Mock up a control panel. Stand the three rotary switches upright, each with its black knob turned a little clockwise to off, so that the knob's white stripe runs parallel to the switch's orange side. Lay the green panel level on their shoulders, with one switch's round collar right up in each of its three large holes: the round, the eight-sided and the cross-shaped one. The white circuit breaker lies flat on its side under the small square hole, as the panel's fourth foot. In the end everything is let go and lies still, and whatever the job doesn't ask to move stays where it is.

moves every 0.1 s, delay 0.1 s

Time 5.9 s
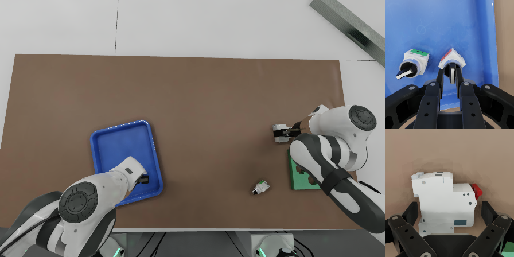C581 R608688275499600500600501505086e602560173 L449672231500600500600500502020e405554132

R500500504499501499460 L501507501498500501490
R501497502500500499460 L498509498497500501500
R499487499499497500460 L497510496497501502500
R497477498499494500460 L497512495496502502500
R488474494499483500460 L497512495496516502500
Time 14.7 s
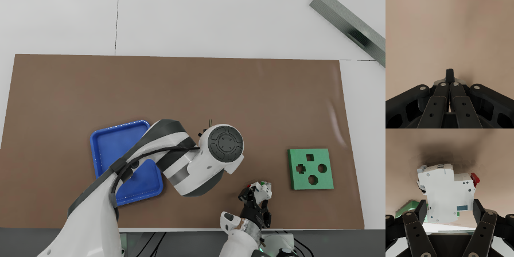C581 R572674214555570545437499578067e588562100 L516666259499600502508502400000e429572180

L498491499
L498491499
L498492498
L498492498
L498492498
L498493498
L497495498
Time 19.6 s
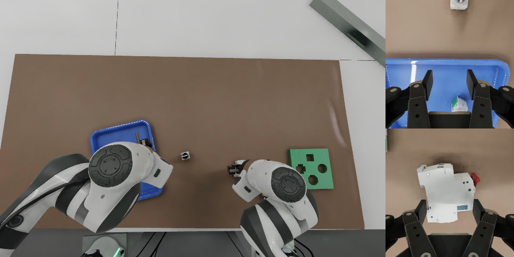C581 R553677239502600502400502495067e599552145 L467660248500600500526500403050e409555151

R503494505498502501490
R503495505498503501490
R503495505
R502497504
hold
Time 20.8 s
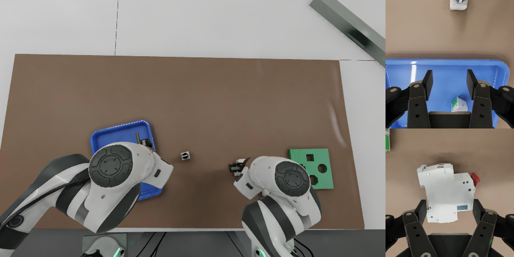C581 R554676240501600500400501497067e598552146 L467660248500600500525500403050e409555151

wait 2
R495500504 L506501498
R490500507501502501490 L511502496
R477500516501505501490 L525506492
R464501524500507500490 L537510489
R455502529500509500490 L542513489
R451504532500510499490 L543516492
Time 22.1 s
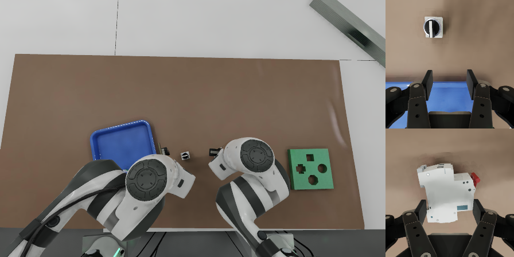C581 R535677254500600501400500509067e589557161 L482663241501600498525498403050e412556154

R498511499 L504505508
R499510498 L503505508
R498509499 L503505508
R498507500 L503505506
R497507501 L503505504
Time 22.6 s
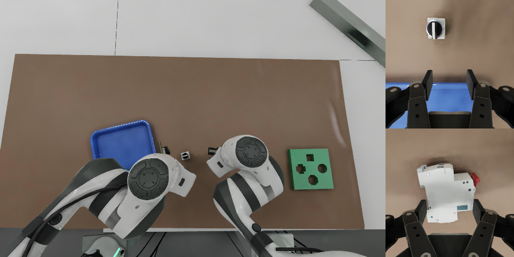C581 R535681253502600499401502510067e587558163 L483664242500600499525499403050e412557155

R497507501 L502503503
R497509501 L500501502
R497510501 L498499501
R497510501 L497498501
R497510501 L498498500
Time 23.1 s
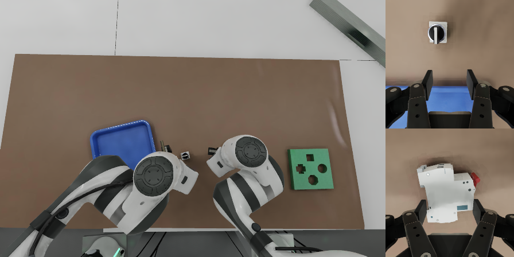C581 R535681253502600499401502510067e587558163 L484665243500600499526499403050e413557156

R497510501 L498498499
R497510501 L499499498
R497510501 L499499498
R498510501501500501517 L498499498
R498510500501500501517 L498499498
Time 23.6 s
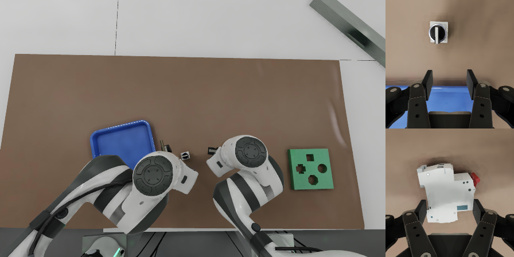C581 R535681253501600499401501511067e587558163 L484665243500600499526499403050e413557156

R498510501501500501517 L498499498
R499510500501500500512 L498499498
R502502498 L498499498
R504492499 L498499498
R510476496 L498499498
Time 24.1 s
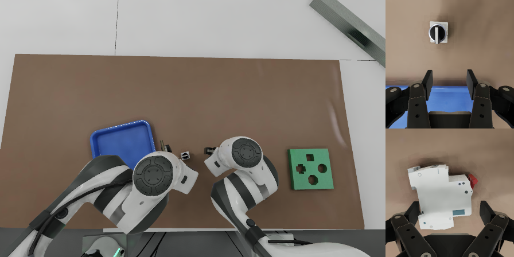C581 R534685254501600500401501511084e586558165 L484665243500600499526500403050e413557156

R516464493 L498499498
R533461483 L498500498
R549462472 L498500498
R570471458 L498501498
R586478447 L498501498
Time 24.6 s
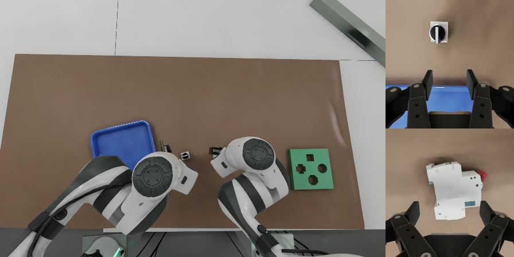C581 R542679252500600501401500513084e591556158 L484664243500600500526500403050e413557156

R593483442
R593485441
R582485446501498500478
R572486452502498500478e547501429
R558488460502497500479e543504440
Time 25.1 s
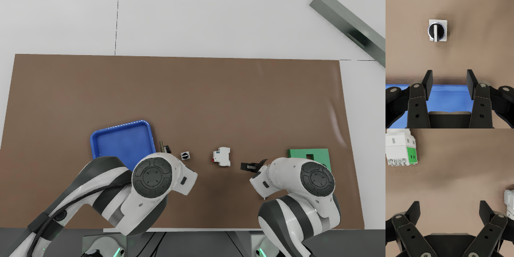C581 R574677235501600498401501515067e603552139 L483665243499600500526500403050e413557156

R546489466502497500495
R530491473501496501500
R520491478501496500500
R512492484501496500500e523506477
R508492488501496499500e520505482
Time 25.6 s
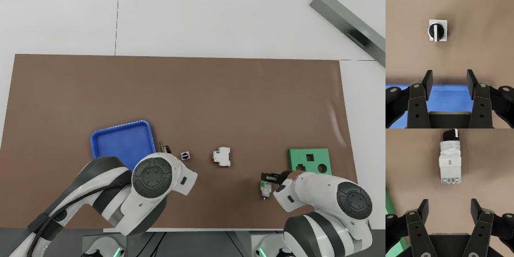C581 R586676228500600500401500515062e611553128 L483665243499600500526500403050e413557156

R505492490500497499500
R502492491
R501492491
R502491491
R502492491
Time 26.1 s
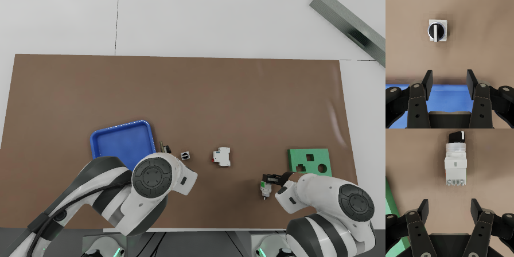C581 R586676228501600500401501513062e613553126 L483665243499600500525500403050e413557156

R501492493
R501494495
R500497498
hold
R500502501
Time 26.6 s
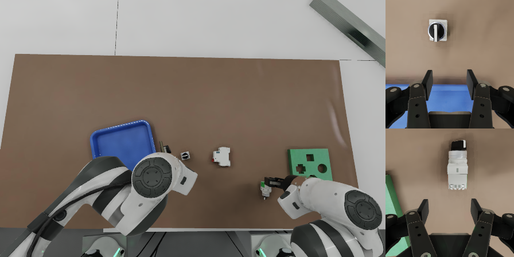C581 R587674225501600500401500512062e616554123 L483665243499600500526500403050e413557156

R500503502
R500502502
R500502502
R500502503
R500502503
R500502503
R500502503
R500502503
R500501503
R500500503
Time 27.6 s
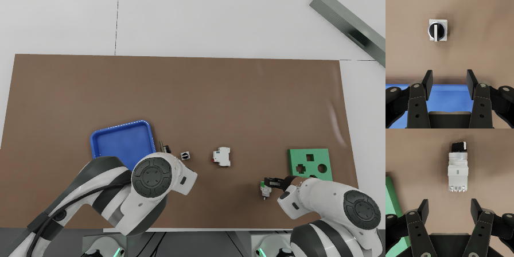C581 R587675225501600500401501513062e616554123 L483665243499600500526500403050e413557156

R500499504
R499499503
R499499502
hold
hold
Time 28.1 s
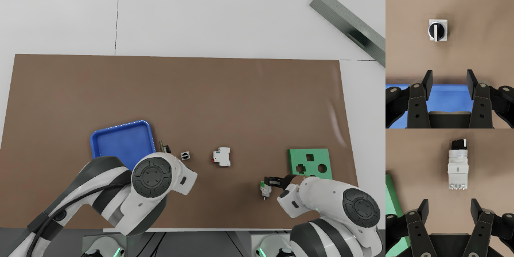C581 R587674226501600500401501513062e616554124 L483664243499600500526500403050e413557157

hold
L506500503
L511500507
L523500515
L535500522
L539505525500500499500
L539510526
L529515522
L521516517
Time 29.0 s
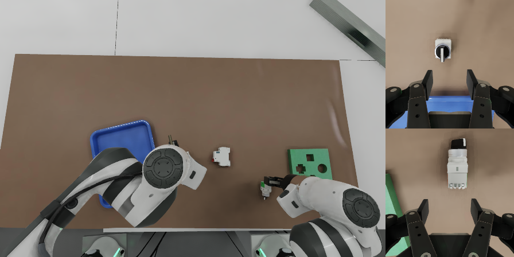C581 R587674226501600500401501512062e615554124 L493664248502600499524499403050e415559162

L513512512501498502500
L509507509501498502500
L507505508502498502500
L507505507502498502500
L507512507502498503500
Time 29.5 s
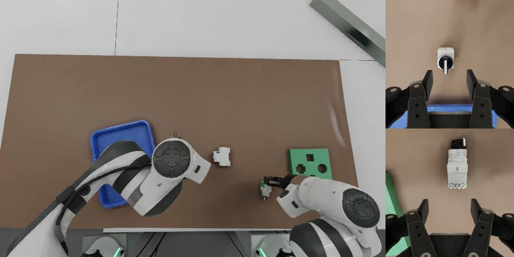C581 R587674226501600500401501512062e615554124 L494666249503600498524498403050e417561167

L507518507502498503500
L507525507502498502500
L508529507502498501500
L508528507502498501500
L506526507503498501500
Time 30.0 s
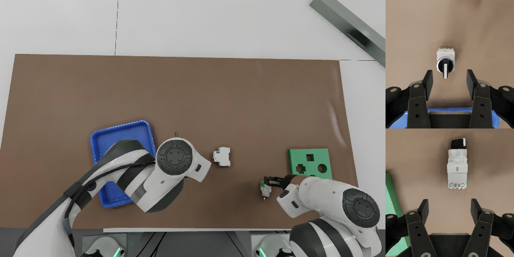C581 R587674226501600500401501512062e615554124 L495671249501600497524497403050e418562169

L506519506503498501500
L505513506503498501500
L505509505504498501500
L505507506504498501500
L505507505504498501500
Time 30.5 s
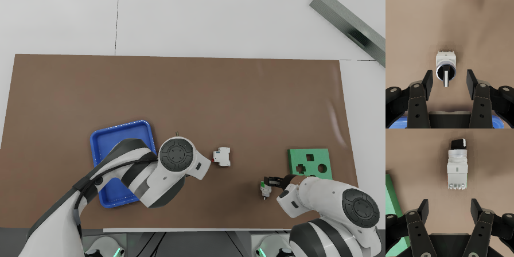C581 R587674226501600500401501512062e615554124 L495675250501600497524496403050e419563171

L504507505504498501500
L504507503502499501460
L503506502501500501460
L502504502500500500460
L502501502500500500465
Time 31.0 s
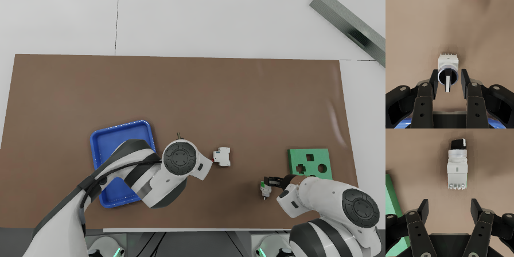C581 R587674226501600500401501512062e615554124 L496676251500600500525500403028e419563171

L502495502500500500471
L502490502500500500471
L511474506500502500472
L519459510500505500490
L535454516499510500490
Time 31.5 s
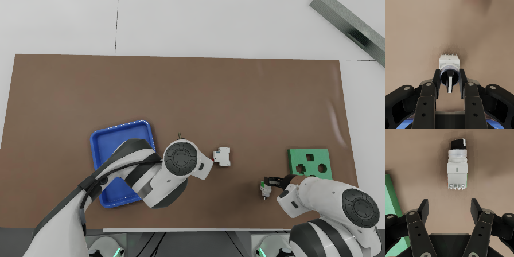C581 R587674226501600500401501512062e615554124 L498673252501600501525501403028e420564172

L548456522499515501490
L554471525498517501490
L557487527497518501490
L548502525496515501490
L539510522496513500490
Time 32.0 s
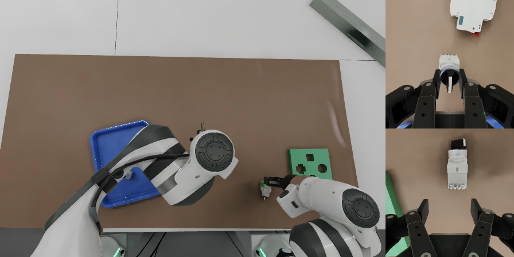C581 R587674226501600500401501513062e615554124 L516662259500600503509503400028e426570178

L525521516496509500490
L514528510497507501490
L505526506498506501490
L503521504499505500490
L502511503500504500490
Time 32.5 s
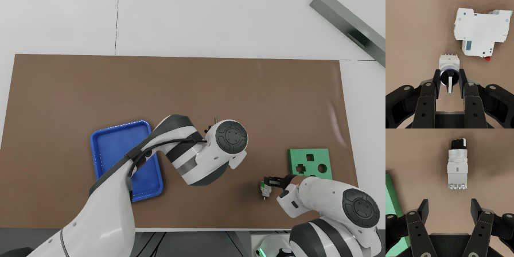C581 R587674226501600500401501513062e615554124 L522674262500600500504500400028e432578187

L500504503500504500490
L499499502500504500490
L499496502500503500490
L499496502500503500490
L499496502500503500490
L499496502500503500490
L499496502500503500490
L499496502
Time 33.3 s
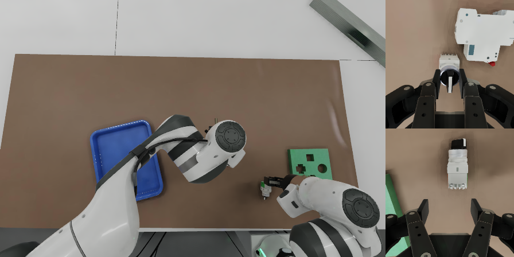C581 R587674226501600500401501513062e615554124 L522676262500600500502500400028e433580188

L499496502
L499496502
L500497500
L500497499
L500498498
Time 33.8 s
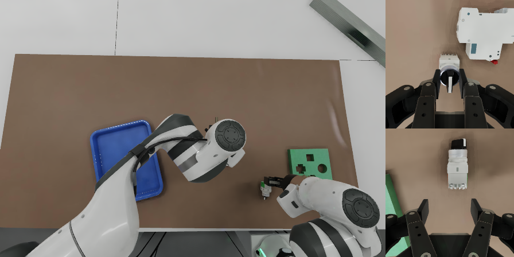C581 R587674226501600500401501513062e615554124 L522676263500600501500501400028e433580188

L499499498
L498499498
L498500498
L499499497
L499499497
L500499498
L500499498
